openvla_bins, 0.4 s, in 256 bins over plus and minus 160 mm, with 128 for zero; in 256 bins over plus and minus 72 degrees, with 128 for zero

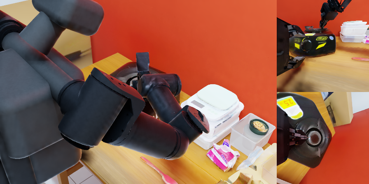R 10 -15 1358, -7 4 100, 100 -4 7, 2. L -170 115 1296, 56 -5 83, -31 92 26, 74. Camera 973, 0 -79 -62

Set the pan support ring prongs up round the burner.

128 134 132 128 128 128 0 128 128 128 128 128 128 176
